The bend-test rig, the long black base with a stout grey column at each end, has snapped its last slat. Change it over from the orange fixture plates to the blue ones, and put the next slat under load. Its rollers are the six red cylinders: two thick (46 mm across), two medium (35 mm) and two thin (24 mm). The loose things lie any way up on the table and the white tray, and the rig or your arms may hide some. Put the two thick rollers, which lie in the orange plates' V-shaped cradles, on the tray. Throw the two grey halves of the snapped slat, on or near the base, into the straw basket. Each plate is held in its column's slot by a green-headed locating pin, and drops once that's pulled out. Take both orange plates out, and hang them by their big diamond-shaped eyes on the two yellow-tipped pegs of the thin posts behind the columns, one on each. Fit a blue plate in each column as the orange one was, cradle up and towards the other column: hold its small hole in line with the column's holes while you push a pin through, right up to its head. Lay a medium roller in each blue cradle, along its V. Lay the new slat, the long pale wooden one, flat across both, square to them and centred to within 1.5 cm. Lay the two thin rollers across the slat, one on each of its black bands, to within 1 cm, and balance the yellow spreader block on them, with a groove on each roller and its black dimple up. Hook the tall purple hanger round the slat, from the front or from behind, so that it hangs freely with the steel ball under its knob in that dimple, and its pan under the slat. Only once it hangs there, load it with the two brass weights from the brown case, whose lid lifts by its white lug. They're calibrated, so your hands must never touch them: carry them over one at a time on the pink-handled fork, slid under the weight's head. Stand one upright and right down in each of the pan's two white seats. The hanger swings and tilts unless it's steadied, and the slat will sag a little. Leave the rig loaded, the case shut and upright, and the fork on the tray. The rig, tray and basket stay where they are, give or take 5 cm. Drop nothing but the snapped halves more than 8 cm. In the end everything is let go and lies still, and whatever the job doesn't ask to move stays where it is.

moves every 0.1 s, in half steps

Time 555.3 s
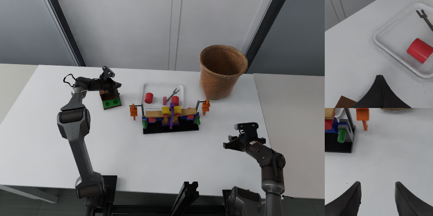C556 R581688339490575566599501513042 L444703424560560552564502423000

L419498488498490500500
L419500490498490502500
L419506490498490502500
L419510492496490504500
L418518497494490504500
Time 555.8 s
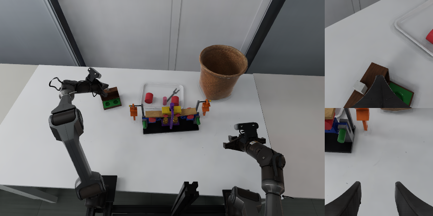C556 R581688339490575566599501513042 L426704423554561558572501431000

L418522501494490504500
L432518502494492504500
L440518505494494504500
L448518507494494504500
L454516507496496504500
